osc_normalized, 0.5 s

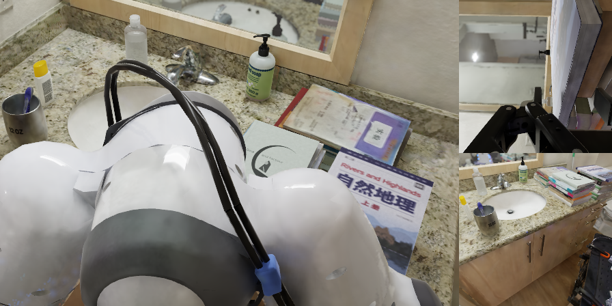R 503 188 139, 4 100 2, 1 2 -100, 60. Camera 210 -266 813, 13 72 -68, 99 -10 8

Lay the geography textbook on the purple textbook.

[0.000, 0.000, -0.003, 0.001, 0.004, -0.008, -0.37]
